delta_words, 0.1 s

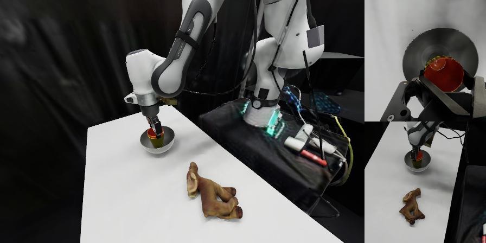R -147 364 443, 0 100 0, 52 0 -85, 77. Camera 456, -3 57 82, 100 5 0

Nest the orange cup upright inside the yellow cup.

R right 1 near 1 tipaway 0 close 40
